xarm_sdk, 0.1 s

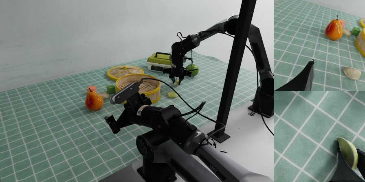R 388 -169 15, 24 -32 -92, -81 -59 0, 23. L 171 309 128, 93 4 -38, 13 -97 21, 100. Camera -335 594 511, 72 -50 -47, -57 -82 0
right.set_servo_cartesian([388.0, -169.1, 15.2, -179.9, -23.5, -53.9])
right.set_gripper_position(195)
left.set_servo_cartesian([171.5, 308.7, 127.5, 150.6, -64.5, 34.6])
left.set_gripper_position(850)

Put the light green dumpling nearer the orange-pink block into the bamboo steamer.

right.set_servo_cartesian([388.3, -168.4, 19.1, -179.8, -23.9, -53.3])
right.set_gripper_position(135)
